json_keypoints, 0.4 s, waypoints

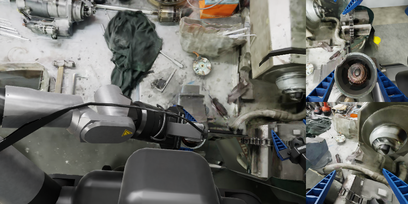R 241 -418 222, 74 29 -60, 38 -92 3, 101. L 195 -109 263, -6 -73 -68, -100 8 0, 78. Camera 148 -2 983, 19 1 -98, 8 -100 0
{"right": {"points": [151.4, -452.6, 294.2, 217.5, -361.9, 220.2, 263.9, -473.5, 223.7]}, "left": {"points": [202.5, -21.6, 344.7, 146.9, -104.9, 262.6, 244.0, -113.0, 262.9]}}

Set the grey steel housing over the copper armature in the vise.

{"left": {"points": [200.5, -21.0, 339.0, 164.4, -105.5, 256.7, 220.9, -110.6, 256.8]}}
